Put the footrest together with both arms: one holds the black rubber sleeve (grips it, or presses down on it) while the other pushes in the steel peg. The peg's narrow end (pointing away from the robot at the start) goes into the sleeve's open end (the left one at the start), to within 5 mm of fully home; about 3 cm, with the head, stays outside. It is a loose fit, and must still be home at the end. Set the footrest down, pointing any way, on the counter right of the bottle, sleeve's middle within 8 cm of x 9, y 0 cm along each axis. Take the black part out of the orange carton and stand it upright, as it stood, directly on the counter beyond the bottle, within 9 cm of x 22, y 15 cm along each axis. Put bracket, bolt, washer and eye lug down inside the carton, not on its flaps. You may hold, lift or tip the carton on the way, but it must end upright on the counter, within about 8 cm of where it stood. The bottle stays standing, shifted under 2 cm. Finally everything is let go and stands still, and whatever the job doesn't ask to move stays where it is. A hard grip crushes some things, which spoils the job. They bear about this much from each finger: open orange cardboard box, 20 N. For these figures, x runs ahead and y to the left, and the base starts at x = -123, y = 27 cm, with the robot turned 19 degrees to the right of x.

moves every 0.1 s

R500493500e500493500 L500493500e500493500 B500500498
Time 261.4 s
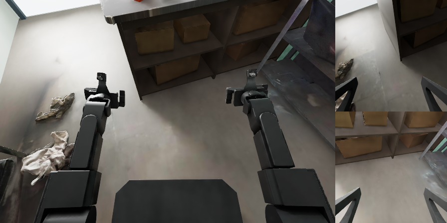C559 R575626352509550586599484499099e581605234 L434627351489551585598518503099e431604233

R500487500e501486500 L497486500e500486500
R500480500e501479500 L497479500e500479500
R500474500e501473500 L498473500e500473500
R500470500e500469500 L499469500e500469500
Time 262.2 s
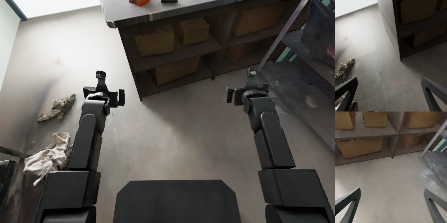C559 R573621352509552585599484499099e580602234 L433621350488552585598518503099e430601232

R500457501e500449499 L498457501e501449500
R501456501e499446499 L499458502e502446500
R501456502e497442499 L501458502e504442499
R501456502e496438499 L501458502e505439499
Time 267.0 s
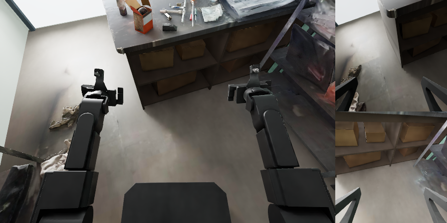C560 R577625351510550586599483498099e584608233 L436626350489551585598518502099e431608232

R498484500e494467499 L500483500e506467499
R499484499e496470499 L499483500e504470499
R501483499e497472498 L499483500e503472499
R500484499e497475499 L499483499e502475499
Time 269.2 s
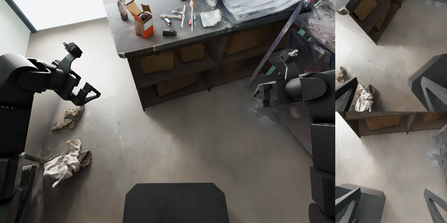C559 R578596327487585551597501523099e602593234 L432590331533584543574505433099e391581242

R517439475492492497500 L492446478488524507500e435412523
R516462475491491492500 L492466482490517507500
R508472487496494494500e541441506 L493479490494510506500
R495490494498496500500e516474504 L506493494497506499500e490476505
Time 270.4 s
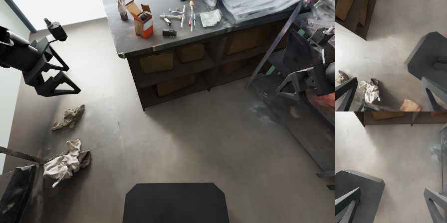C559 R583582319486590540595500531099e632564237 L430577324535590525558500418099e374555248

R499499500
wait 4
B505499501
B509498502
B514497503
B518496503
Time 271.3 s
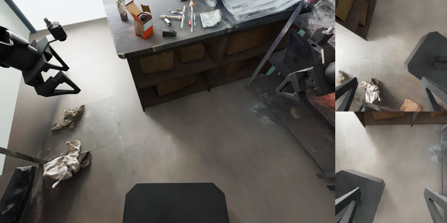C559 R583582319486590540595500532099e632563238 L430577325535590525558500418099e374555248

B520496503
B521496503
B521496504
B521496504
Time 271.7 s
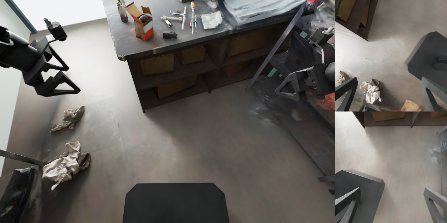C560 R587583315486590540595500532099e636565234 L434579321535590525557500418099e378556245

B520496504
B520496504
B520495504
B520495503
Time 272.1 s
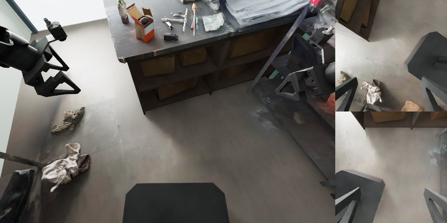C560 R582583321486590540595500532099e632565240 L429578326535590525558500419099e374556249

B520495504
B521496504
B521496504
B521496504
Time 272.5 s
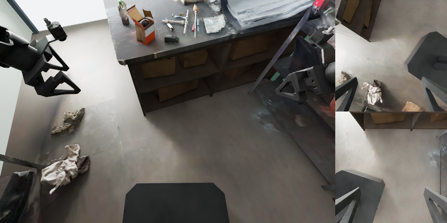C559 R582586321486590540595500533099e631567240 L428581325535590525558500419099e374559248

B520496504
B520495504
B520495504
B520495503
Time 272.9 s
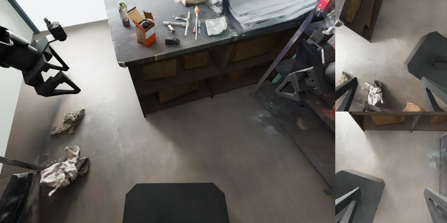C560 R584584316486590540595500532099e634566235 L431580320535590525558500419099e376557243

B520496503
B521496504
B520496504
B521496504
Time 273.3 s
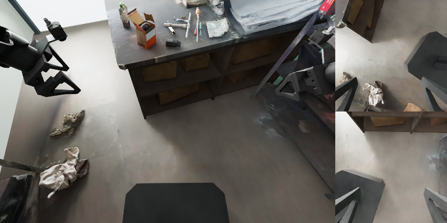C560 R584584317486590540595500532099e633566236 L431579323535590525558500418099e375557246

B520496504
B520495504
B520495504
B520495504
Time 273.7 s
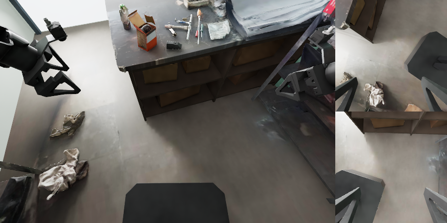C560 R587582319486590540595500533099e637564238 L434577323535590525558500419099e379555246

B521496504
B521496503
B521496503
B521496504
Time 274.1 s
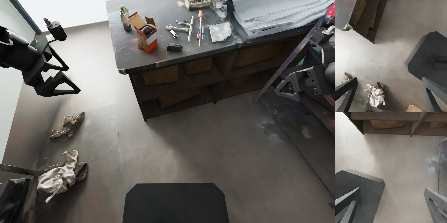C559 R586584318486590540595500532099e635566237 L432579323535590525558500418099e377557246

B520495504
B520495504
B520495504
B520496504
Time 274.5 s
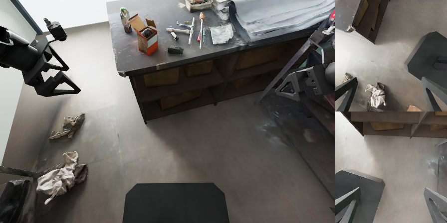C560 R584584315486590540595500532099e633565233 L431579320535590525558500418099e375557244

B520496504
B520496503
B520496503
B520495504
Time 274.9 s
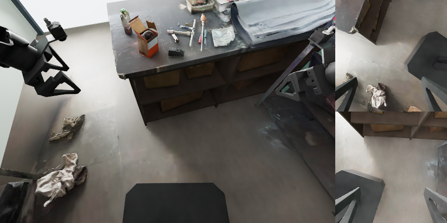C559 R587582323486590540595500531099e635564241 L433578329535590524557500418099e378555253

B521495504
B521495504
B521495504
B521496504
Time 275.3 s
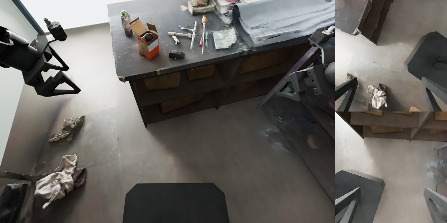C560 R584583318486590540594500533099e635565238 L431579321535590525559500419099e377556244

B520496504
B520496504
B520496504
B520495504
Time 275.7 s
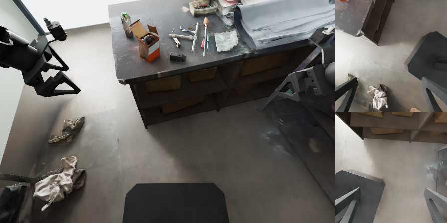C560 R585582321486590540595500532099e634563240 L432577326535590525558500418099e376555250

B520495503
B520495504
B520495504
B520496504
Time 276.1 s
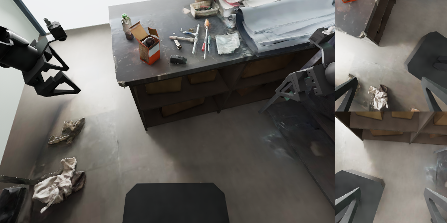C560 R586582318486590540595500532099e636564237 L433578323535590525558500419099e378556246

B520496504
B521496504
B521496504
B521495504
